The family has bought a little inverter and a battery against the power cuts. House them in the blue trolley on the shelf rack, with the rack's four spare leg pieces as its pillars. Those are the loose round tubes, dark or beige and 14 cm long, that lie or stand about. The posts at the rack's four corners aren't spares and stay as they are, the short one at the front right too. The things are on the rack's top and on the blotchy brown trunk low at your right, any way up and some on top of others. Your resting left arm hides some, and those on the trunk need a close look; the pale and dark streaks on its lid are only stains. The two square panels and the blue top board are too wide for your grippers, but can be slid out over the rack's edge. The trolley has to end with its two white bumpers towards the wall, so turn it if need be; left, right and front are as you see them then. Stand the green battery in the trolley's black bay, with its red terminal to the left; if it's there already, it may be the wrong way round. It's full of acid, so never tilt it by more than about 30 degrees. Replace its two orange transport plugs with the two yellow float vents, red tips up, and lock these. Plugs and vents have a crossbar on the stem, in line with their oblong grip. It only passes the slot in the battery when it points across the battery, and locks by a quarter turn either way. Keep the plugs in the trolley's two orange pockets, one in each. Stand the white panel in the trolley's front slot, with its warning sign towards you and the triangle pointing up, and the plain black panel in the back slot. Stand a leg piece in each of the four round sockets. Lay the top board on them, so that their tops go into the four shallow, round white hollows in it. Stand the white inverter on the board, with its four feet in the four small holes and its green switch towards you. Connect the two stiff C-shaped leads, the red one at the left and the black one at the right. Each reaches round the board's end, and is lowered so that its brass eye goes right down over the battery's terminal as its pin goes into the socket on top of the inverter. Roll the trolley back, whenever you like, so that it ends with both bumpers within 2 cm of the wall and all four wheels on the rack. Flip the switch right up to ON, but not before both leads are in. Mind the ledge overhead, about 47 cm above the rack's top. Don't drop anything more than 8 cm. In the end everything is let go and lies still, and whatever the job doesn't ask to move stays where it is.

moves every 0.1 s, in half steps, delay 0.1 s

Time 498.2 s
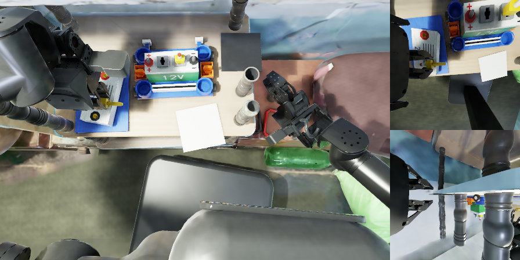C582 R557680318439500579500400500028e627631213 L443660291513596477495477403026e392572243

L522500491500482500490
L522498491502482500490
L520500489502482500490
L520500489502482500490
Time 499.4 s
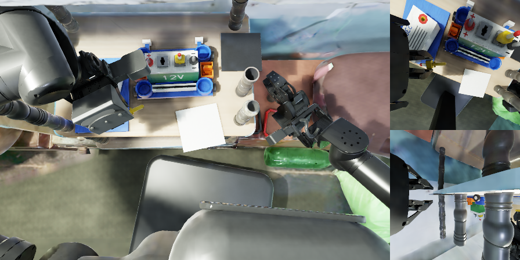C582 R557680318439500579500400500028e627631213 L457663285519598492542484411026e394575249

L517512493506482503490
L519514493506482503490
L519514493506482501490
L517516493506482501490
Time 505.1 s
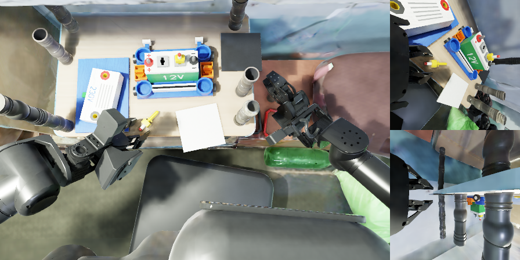C582 R557680318439500579500400500028e627631213 L465677278546574549573500431045e383595201

L505514505
L505514505
L504508503
hold
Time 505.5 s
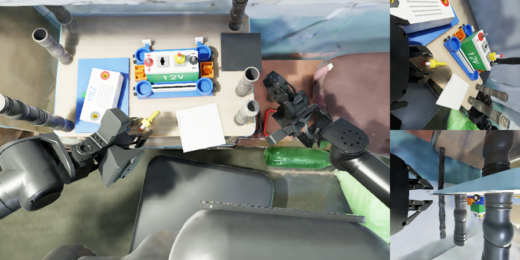C582 R557680318439500579500400500028e627631213 L466679279546574549573500431045e383595204

hold
L500500502500500502469
L500500502500500502469
L500500500500500500478
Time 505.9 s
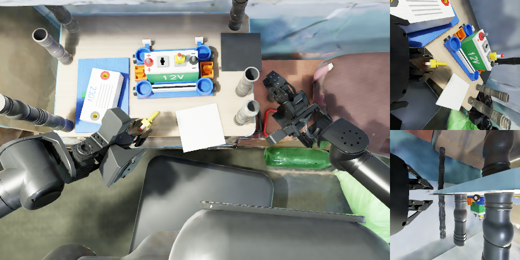C582 R557680318439500579500400500028e627631213 L466679279546574549573500431025e383595205

L500500500500500500490
L500500500500500500490
L500500500500500500490
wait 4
L500472500
L500446502500502500490
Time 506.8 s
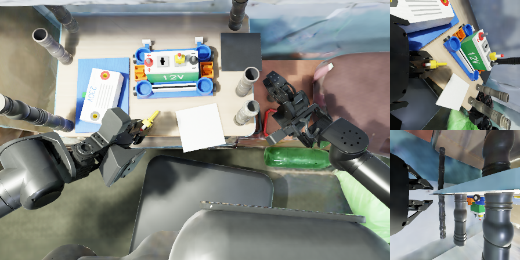C582 R557680318439500579500400500028e627631213 L465678279545575548573500431025e383595205

L503410521505516505490
L500394535509526510490
L499390544514532513490
L499400542513534516490
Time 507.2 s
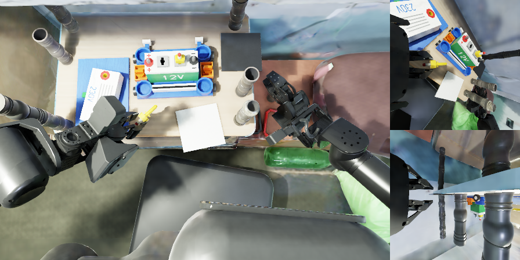C582 R557680318439500579500400500028e627631213 L465660283549576542560505420025e383593204

L501416541515532519490
L504426539515532517490
L505442533515532519490
L503450533517530521490
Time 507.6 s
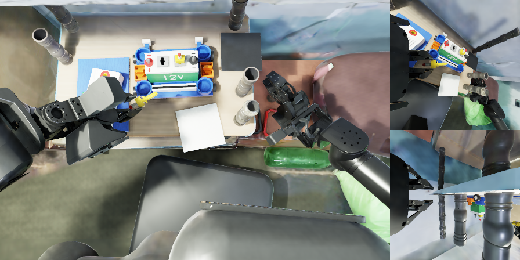C582 R557680318439500579500400500028e627631213 L466645290549579538538520410025e382589212

L506464527517530521490
L508472524517530519490
L511482520515528519490
L511488518515528521490
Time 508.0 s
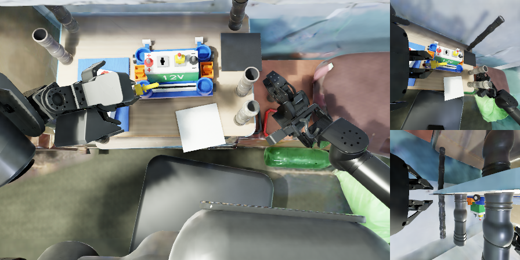C582 R557680318439500579500400500028e627631213 L467639295544581537515534407025e383585219

L511494516517530521490
L511498516517528521490
L512502512515528521490
L514500514515530521490
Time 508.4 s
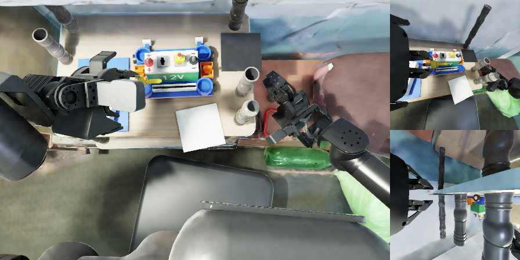C582 R557680318439500579500400500028e627631213 L469638299539583539490546412025e384583225

L512502514515528521490
L510502516515528521490
L510502516515528521490
L509500518515528521490
